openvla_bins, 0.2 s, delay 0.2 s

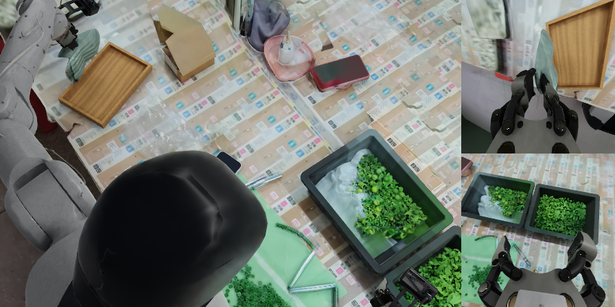R 374 307 1197, 57 -27 78, 73 61 -32, 121. L -438 -311 1576, 0 3 100, 67 74 -2, 8. Camera 1451, 0 -43 -90

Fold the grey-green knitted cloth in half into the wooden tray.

128 128 128 128 128 128 255 138 138 132 126 126 129 0
